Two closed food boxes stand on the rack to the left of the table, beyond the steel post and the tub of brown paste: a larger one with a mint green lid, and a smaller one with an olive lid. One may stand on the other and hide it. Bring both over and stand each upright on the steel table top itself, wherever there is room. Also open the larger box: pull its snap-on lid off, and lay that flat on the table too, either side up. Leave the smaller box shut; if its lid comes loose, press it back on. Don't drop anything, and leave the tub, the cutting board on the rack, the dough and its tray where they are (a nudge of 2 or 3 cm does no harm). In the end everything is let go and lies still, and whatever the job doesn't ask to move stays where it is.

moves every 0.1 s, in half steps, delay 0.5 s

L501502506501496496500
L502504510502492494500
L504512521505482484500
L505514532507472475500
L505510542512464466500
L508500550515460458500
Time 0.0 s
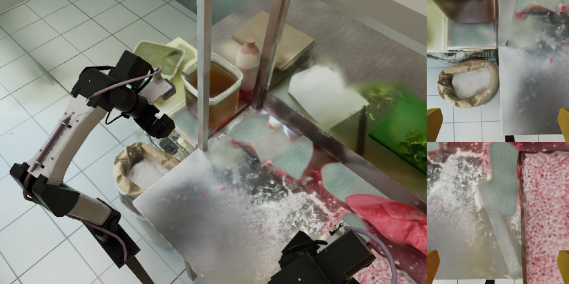C557 R557686295535586537570502429094 L462690393534587535568502427094

L510496554519458454500
L513494557519458451500
L512490558520458449500
L512486561519460448500
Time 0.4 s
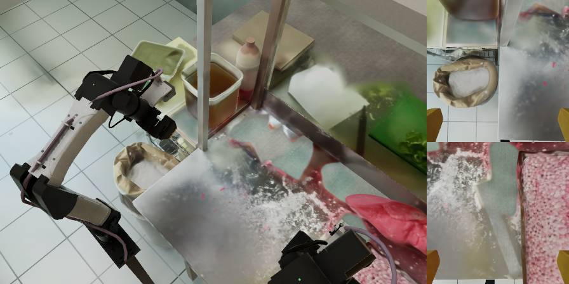C557 R557686295535586537570502429094 L461696396534586537575498434094

L510486562520460447500
L510484562521462448500
L510484562521462448500
L508478563523462446500
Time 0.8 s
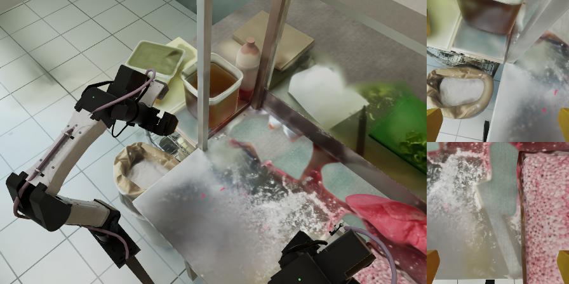C557 R557686295535586537570502429094 L461701402538578549587488452094

L504476565523460446500
L501474565524460448500
L503472567525460446500
L502472568525458446500
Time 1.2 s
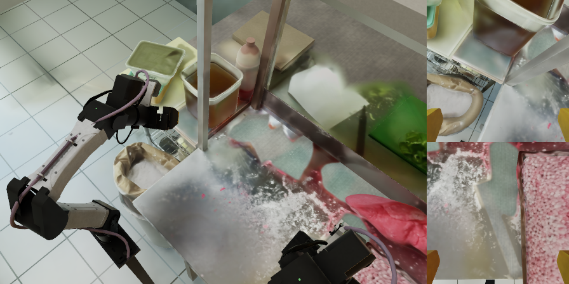C557 R557686295535586537570502429094 L460705409541570558591475467094

L501474570525458446500
L499476571524458448500
L499482571521460448500
L501486570521460448500
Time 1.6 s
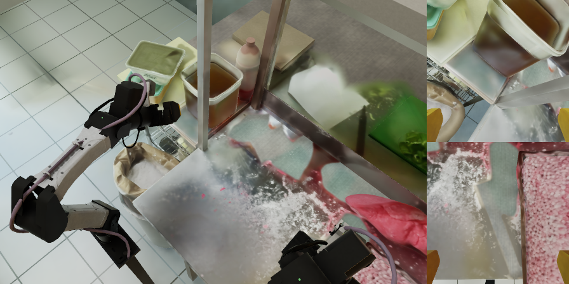C557 R557686295535586537570502429094 L460709416542560568589457483094

L500484567523460446500
L500484564524460448500
L499484558525462446500
L501484557525462446500
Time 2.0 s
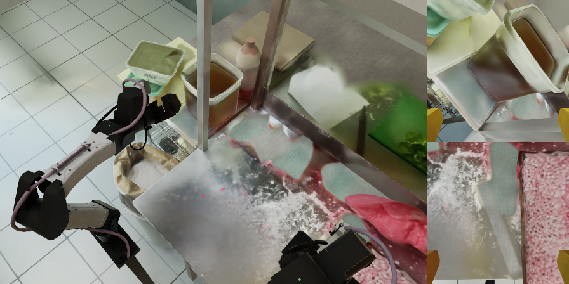C557 R557686295535586537570502429094 L460712425538546580578438499094

L499486553525462443500
L497486552525462443500
L494488546527464444500
L491490544527464444500
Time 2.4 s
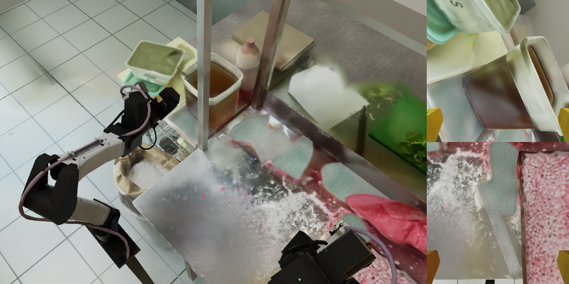C557 R557686295535586537570502429094 L458717433530536588563423510094

L492482529524474458500
L491480524524476460500
L492480519522478463500
L492492519519480467500
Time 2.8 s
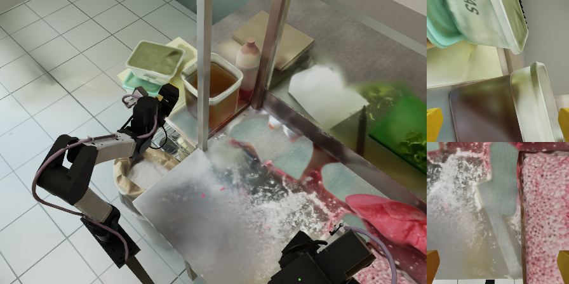C557 R557686295535586537570502429094 L458723441520526594543411516094

L496492512514486476500
L497486510516488477500
L497484510516488477500
L498492512515488478500
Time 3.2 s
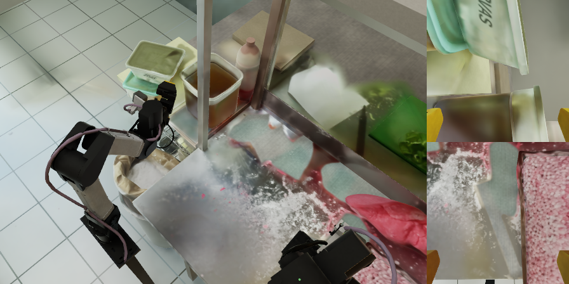C557 R557686295535586537570502429094 L457724445511517598525404514094

L500492510513490480500
L500488510513490480500
L501486511513490480500
L502484510513494484500
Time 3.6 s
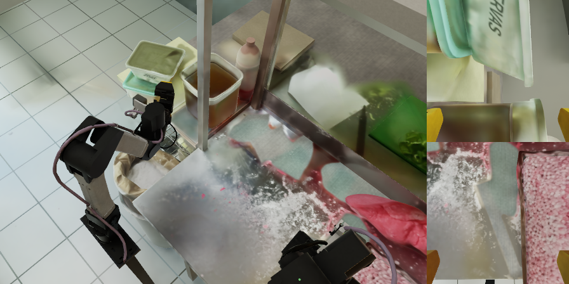C557 R557686295535586537570502429094 L455726447506513599515402512094

L504480508512496489500
L505474507512498492500
L505474507512498492500
L508476506511498493500
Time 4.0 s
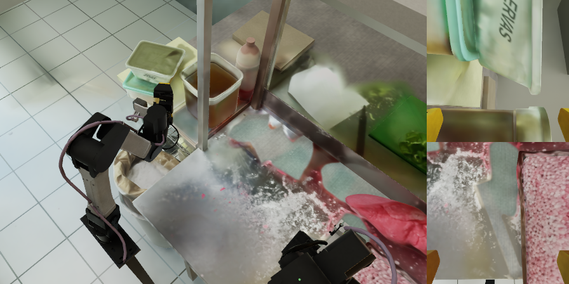C557 R557686295535586537570502429094 L454729448502511599508401511094

L508478506509498495500
L506482505507500495500
L505488504
L502496501
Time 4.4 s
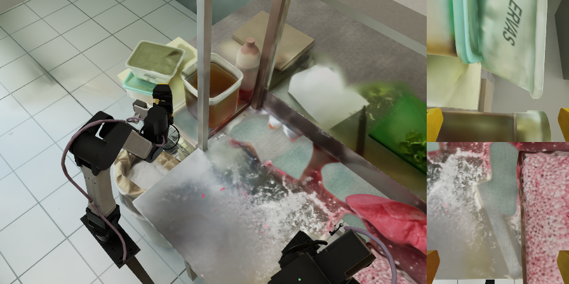C557 R557686295535586537570502429094 L454729448501510600505401510094

hold
hold
hold
hold
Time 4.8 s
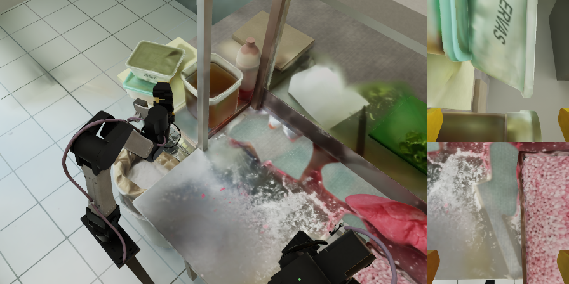C557 R557686295535586537570502429094 L455727448500507600503400507094

L495498503500504500460
L491496508500506500460
L478486518500514500465
L466478527500522500485
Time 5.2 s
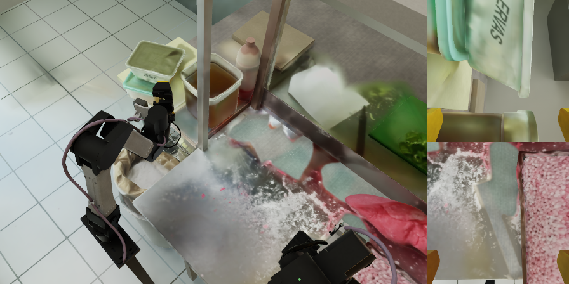C557 R557686295535586537570502429094 L455727449500506600502400506094

L457468532502528501492
L462458531502536501500
L486460517502532501500
L498464519500532503500
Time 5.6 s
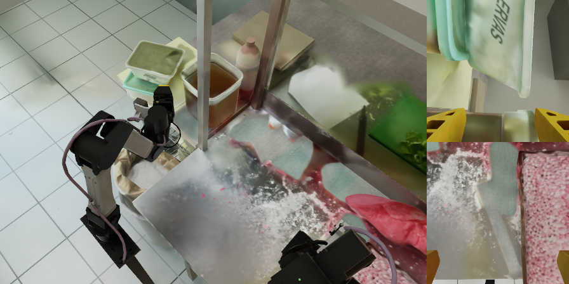C557 R557686295535586537570502429094 L455727449501506600502400506052

L503472518499530504500
L503478515498526506500
L498484519498518506500
L505494517497514507500
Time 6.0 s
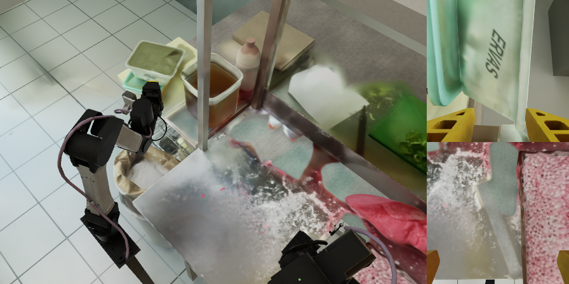C557 R557686295535586537570502429094 L444724456509505599500400505041

L509498518497512507500
L504506514495510506500
L500520513494506508500
L499524514491504508500
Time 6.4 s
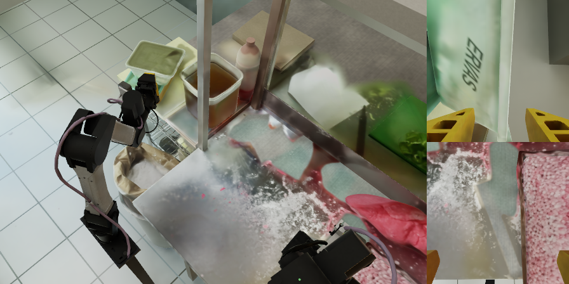C557 R557686295535586537570502429094 L444720459518503598500400503041

L500522516491504508500
L500516513494504508500
L500516510494504508500
L498520509494504508500
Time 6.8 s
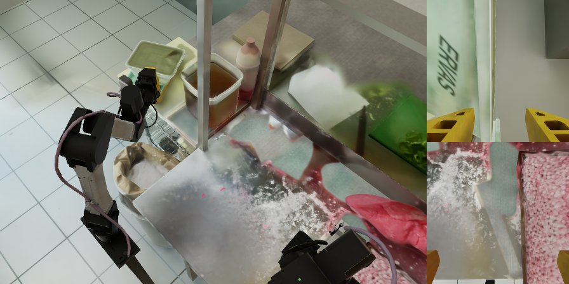C557 R557686295535586537570502429094 L446717462523501597499400501041

L497520507494504508500
L498518506494504508500
L496516505494504508500
L495514503494502508500
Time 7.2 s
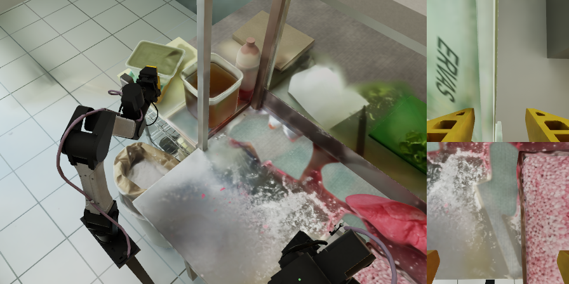C557 R557686295535586537570502429094 L447717464523502597500400502041

L496514502494502508500
L495514503494502508500
L496512502495502506500
L497510500
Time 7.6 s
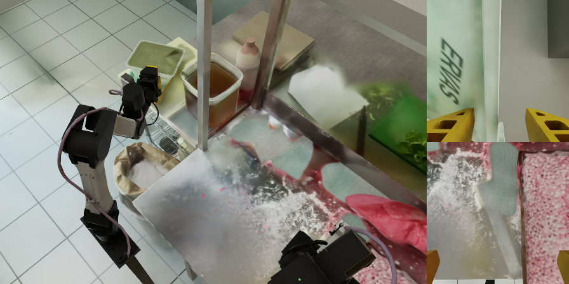C557 R557686295535586537570502429094 L447718465523502597500400502041

L498506499
L501504498
hold
hold
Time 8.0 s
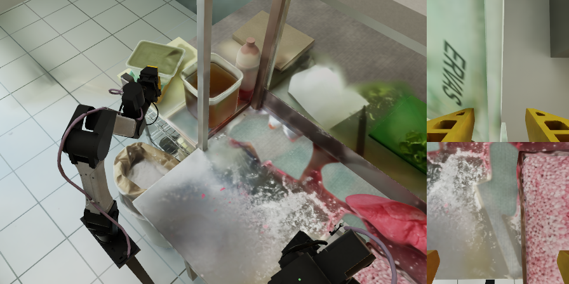C557 R557686295535586537570502429094 L446719465524504597502400504041

hold
L499500502500500500460
L501500506500500500460
L502498507501500498482
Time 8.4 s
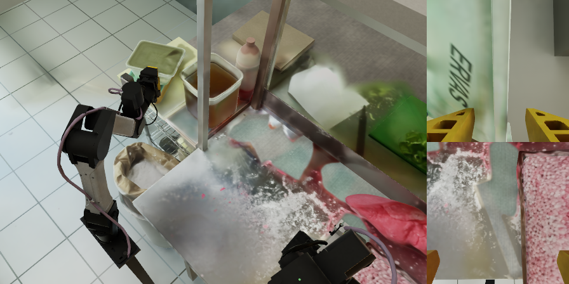C557 R557686295535586537570502429094 L446720465524506597503400505041

L502504507498500499491
L501504508498500499491
L501504506498500499491
L498504499
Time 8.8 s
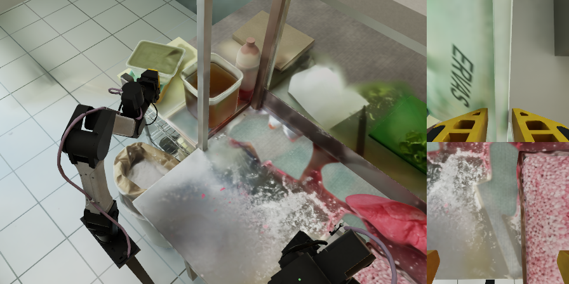C557 R557686295535586537570502429094 L446720465524505597503400504009

L496504489
L490504474
L484504459
L478504444
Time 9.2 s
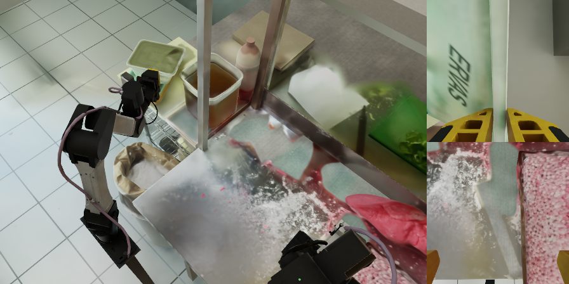C557 R557686295535586537570502429094 L447720466524505597503400504010

L476502437
L475502439
L478502441
L482502455
L484502459
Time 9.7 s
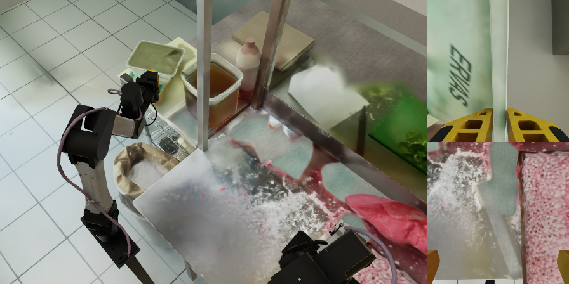C557 R557686295535586537570502429094 L445720463525504597503400504010

L484502462
L484502459
L484502462
L486502466
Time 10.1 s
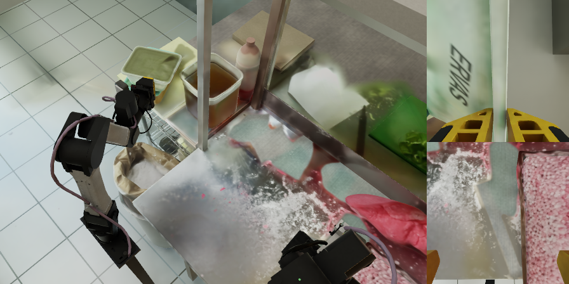C557 R557686295535586537570502429094 L443720456525505597503400504010

L487500469
L488500473
L488502473
L490502471
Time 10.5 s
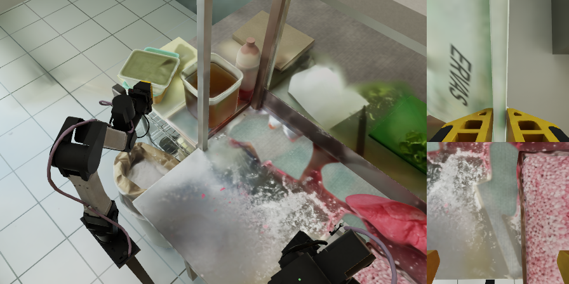C557 R557686295535586537570502429094 L441720452525505597503400504010

L490500474
L492500478
L493500484
L494500485
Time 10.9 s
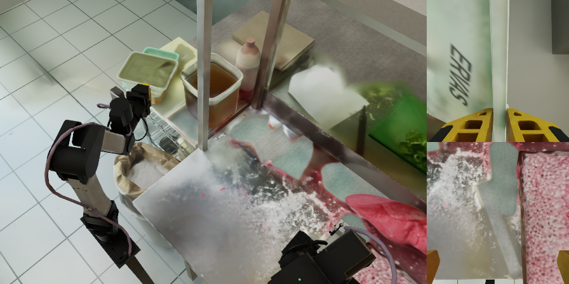C557 R557686295535586537570502429094 L440720450525505597503400504010

L494500485
L494502488
L495502493
L497502497
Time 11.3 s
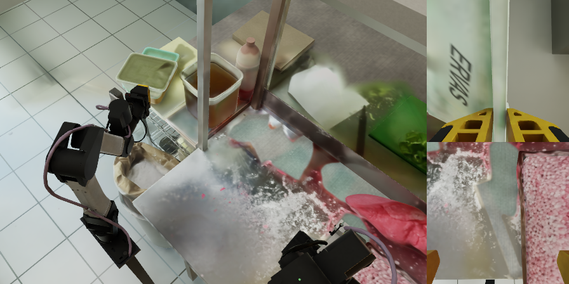C557 R557686295535586537570502429094 L440720448525505597503400504010

hold
hold
L498502499497498500540
L498502499497498500540
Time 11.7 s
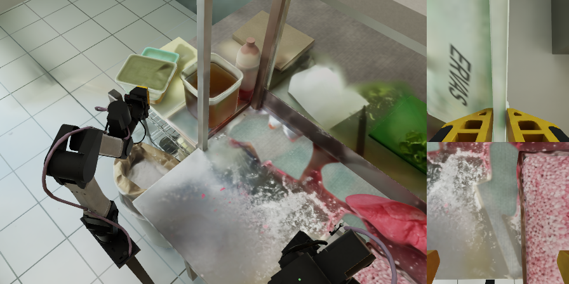C557 R557686295535586537570502429094 L439720446525505597503400505010

L498500493498498499540
L496494489503500500540
L495498478504500498540
L493502474506500499521
L497496482507500498500
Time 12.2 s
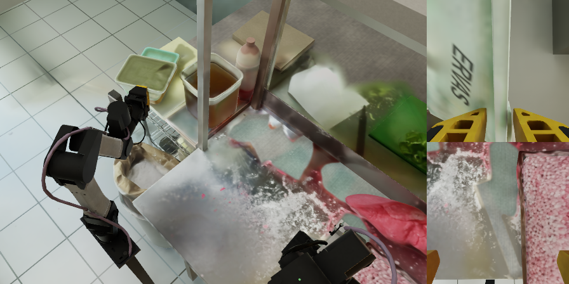C557 R557686295535586537570502429094 L439721446525507597504400507047

L497488488512498497500
L498480493518498497500
L498482493518498497500
L501480498515500497500
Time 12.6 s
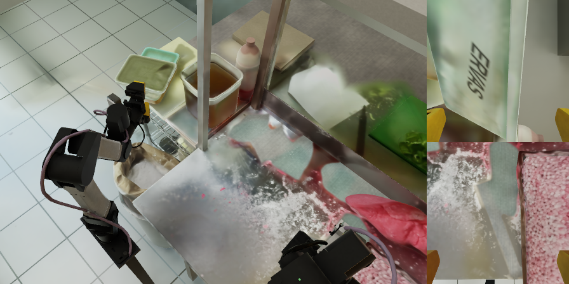C557 R557686295535586537570502429094 L438725442524511596504401510093

L500486503515500497500
L500494503512498497500
L500504500510498498500
L499498502510498498500
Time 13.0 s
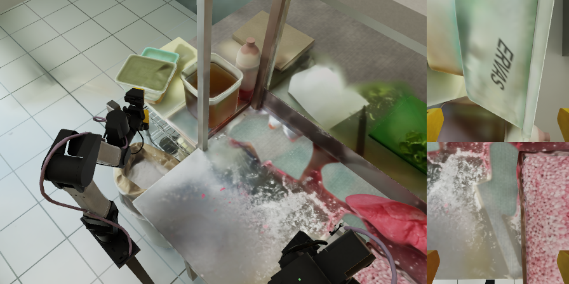C557 R557686295535586537570502429094 L437727440524511596504401511093

L500494503512498497500
L500492503512498497500
L500494503510498498500
L499490504510498498500
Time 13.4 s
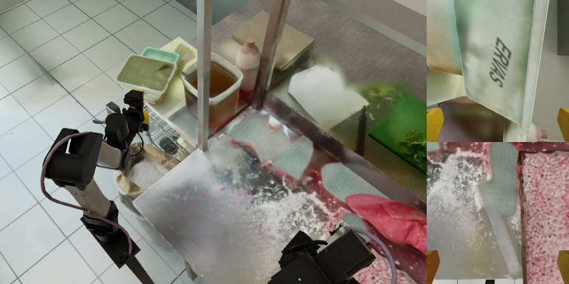C557 R557686295535586537570502429094 L437728439524509597504400509093

L501486506510498498500
L501488506510500498500
L501490506508500499500
L501490506508500499500
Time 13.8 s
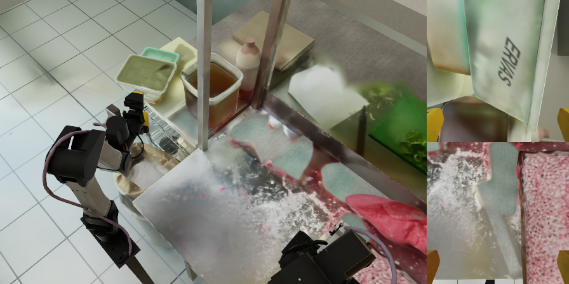C557 R557686295535586537570502429094 L437729438524509597504400508093

L502490504507500498500
L502488504507500498500
L500490503
L500494503
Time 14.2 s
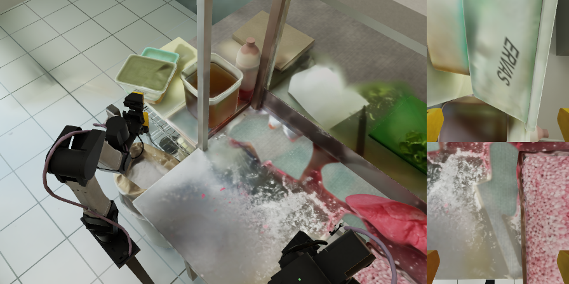C557 R557686295535586537570502429094 L437729438524507597503400506093

L502496501
hold
hold
hold
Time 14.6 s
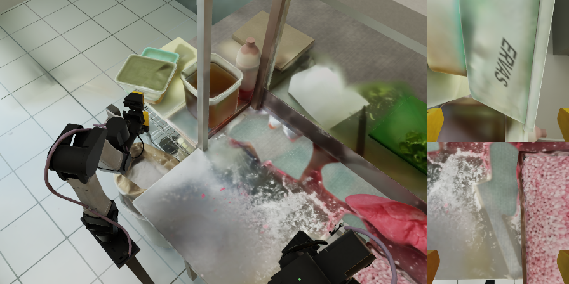C557 R557686295535586537570502429094 L437728439524504597503400504093

L503498512500498500500
L504496524
L507494542503496500500
L510494552
L510498542
L511498534
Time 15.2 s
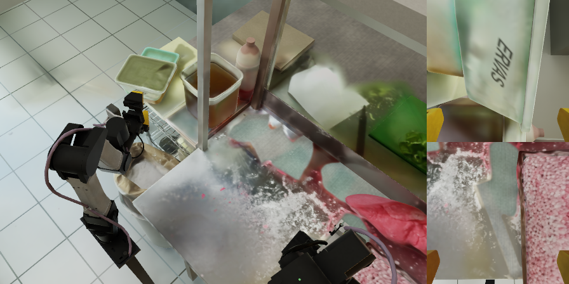C557 R557686295535586537570502429094 L437728439523504597502400503093

L512500530
L513504531
L514506527
L514508524
